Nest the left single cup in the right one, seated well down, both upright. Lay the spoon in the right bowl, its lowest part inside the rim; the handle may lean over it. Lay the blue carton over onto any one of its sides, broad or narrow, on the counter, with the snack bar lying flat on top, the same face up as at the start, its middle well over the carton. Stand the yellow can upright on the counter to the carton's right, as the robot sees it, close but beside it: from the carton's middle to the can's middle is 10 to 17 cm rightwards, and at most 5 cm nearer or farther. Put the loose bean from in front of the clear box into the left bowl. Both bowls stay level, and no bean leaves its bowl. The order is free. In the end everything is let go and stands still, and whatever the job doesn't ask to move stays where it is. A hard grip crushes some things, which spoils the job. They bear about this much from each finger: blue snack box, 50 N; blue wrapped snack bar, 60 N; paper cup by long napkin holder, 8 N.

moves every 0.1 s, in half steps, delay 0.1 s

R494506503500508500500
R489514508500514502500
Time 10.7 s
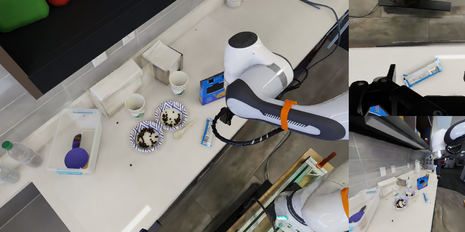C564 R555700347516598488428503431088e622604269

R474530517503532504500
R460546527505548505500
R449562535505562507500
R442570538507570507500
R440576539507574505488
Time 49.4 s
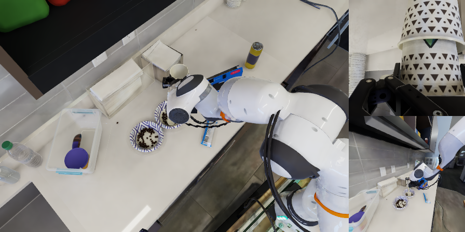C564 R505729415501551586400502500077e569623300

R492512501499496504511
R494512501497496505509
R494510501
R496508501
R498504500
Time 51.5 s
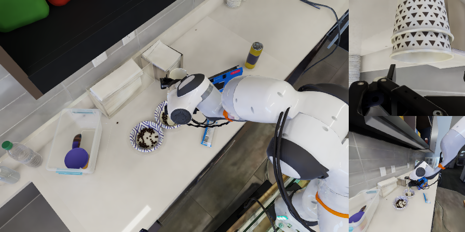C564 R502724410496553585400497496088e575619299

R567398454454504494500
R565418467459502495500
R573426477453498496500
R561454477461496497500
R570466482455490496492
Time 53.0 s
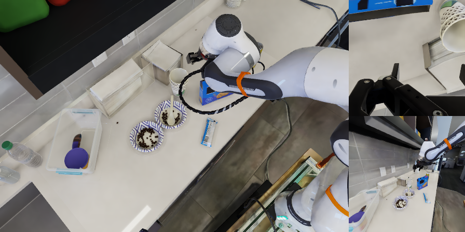C564 R530703413488593535406501465079e600608297

R557508488467428483488
R554510493469426483492
R548516498473424482494
R545522504475424482500
R544526507481422485500
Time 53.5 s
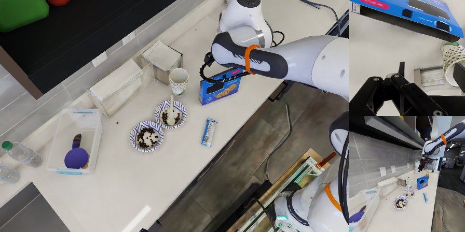C564 R542703414488598514431502428066e601608300

R544528509484422489500
R544528509489420494500
R546526506491420497500
R545526504492420499500
R545526502492420501500
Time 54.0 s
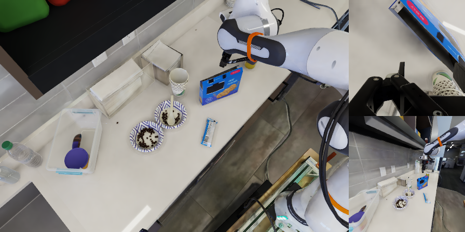C564 R553708418492599506473503404066e599611305

R543524501492420501500
R541524503492420503500
R539524503492422503500
R537522504492424503500
R524518500492438503500
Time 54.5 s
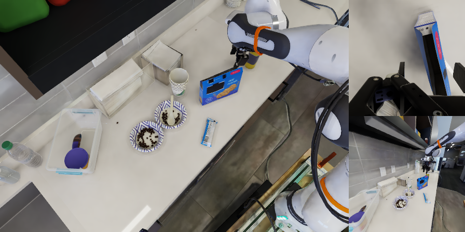C564 R565712421492600500521502402066e600612308

R514512498493452505500
R499506492493470505500
R488502490493482505500
R484500487493490505500
R482500487493494505500
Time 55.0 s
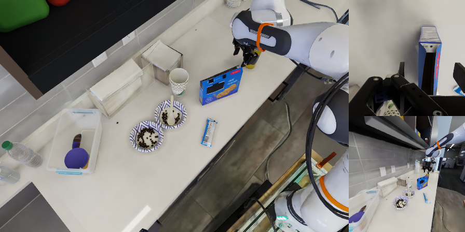C564 R568713422493600498538501408066e600613311

R484502487493496505500
R485502486493496505500
R488502490495496505500
R493500493
R497500496
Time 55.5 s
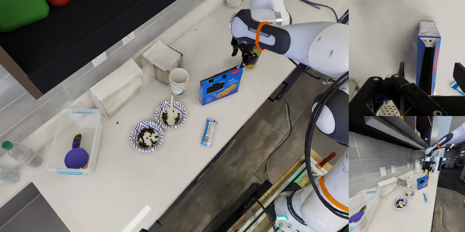C564 R566714421491600495541499409066e600613311

hold
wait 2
R491502497501500496500
R485506492503500491500
R465514484503498479500
R449520476504498467500
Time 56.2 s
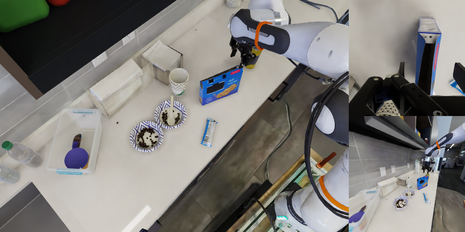C564 R564714420492600495542498409066e598613311

R434528469507498458500
R424530468510498452500
R424530468512500451500
R426530472512502449500
R440530480513502455500
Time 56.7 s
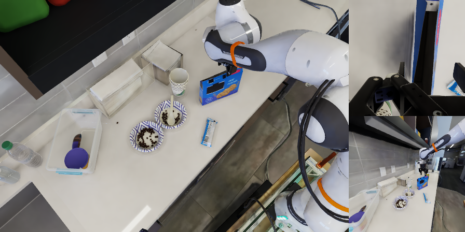C564 R550720412518598498544490411066e590616311

R451532488511502460500
R478536500511502470500
R497540507509504480500
R514540512508504486500
R522538512507504493500
